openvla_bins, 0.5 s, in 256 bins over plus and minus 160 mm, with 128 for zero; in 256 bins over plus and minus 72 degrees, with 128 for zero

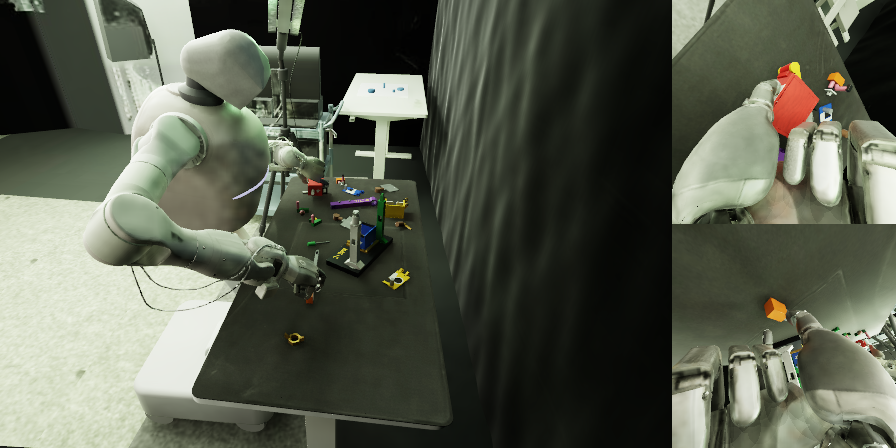R -80 185 1137, 9 69 71, -99 -4 16, 35, tips -53 -73 197, -51 -115 196, -28 -80 96, -7 -84 89, 10 -90 78. L -87 -184 1690, 4 15 99, 100 2 -4, 59, tips -50 61 198, -49 131 198, -26 77 97, -6 79 93, 13 85 83. Camera 816, 0 -85 -53

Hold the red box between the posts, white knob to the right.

128 128 128 128 128 128 99 128 128 128 128 128 128 128 128 128 128 128 128 128 128 128 165 136 131 128 128 128 42 128 128 128 128 128 128 128 128 128 128 128 128 128 128 128
